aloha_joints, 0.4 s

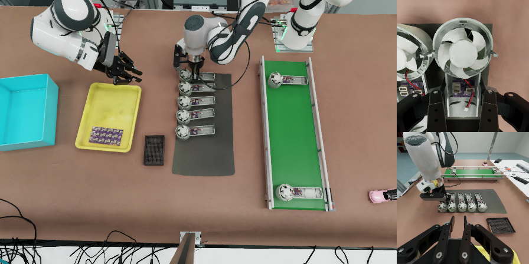R joints 21 -14 3 -150 70 135 -119, 387 -214 238, 1 75 -66, 100 -2 0, 29. L joints -45 29 -18 -120 17 147 15, 251 7 25, 0 1 -100, -100 2 0, 43. Camera 885 23 1039, -32 0 -95, -2 100 1
[-0.786, 0.507, -0.310, -2.101, 0.298, 2.560, 0.255, 0.48, 0.364, -0.236, 0.050, -2.611, 1.219, 2.353, -2.074, 0.33]

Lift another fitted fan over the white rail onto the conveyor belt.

[-0.772, 0.459, -0.327, -2.118, 0.275, 2.531, 0.270, 0.03, 0.364, -0.236, 0.050, -2.611, 1.219, 2.353, -2.074, 0.33]
